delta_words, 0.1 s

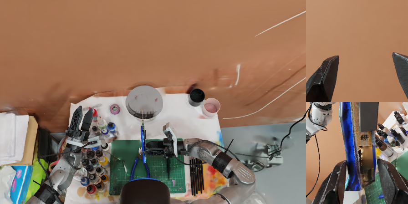R -21 940 220, -100 10 0, 7 73 68, 35. L -213 801 310, 27 -32 91, 17 95 28, 63. Camera 1121, 0 92 39, 100 0 0

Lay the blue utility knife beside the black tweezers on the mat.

R left 2 up 6 near 10 tipnear 2 cw 1 tipleft 7 close 35 L right 19 up 6 near 2 tipaway 3 cw 5 tipleft 4 close 1
